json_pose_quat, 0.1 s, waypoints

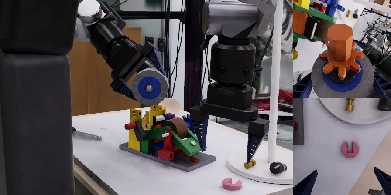R 301 -226 80, 5 9 -99, 44 -89 -6, 103. L 251 16 190, 26 -79 -56, 54 -37 76, 90. Camera -261 -909 385, 47 86 -21, 88 -48 0
{"right": {"position": [0.301, -0.226, 0.080], "rotation": [0.037, -0.972, -0.227, -0.035], "gripper": 0.103}, "left": {"position": [0.251, 0.016, 0.190], "rotation": [0.467, 0.827, 0.312, -0.022], "gripper": 0.090}}

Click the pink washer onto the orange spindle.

{"right": {"position": [0.316, -0.229, 0.072], "rotation": [0.014, -0.972, -0.236, -0.014]}, "left": {"position": [0.251, 0.016, 0.189], "rotation": [0.468, 0.826, 0.313, -0.021], "gripper": 0.050}}
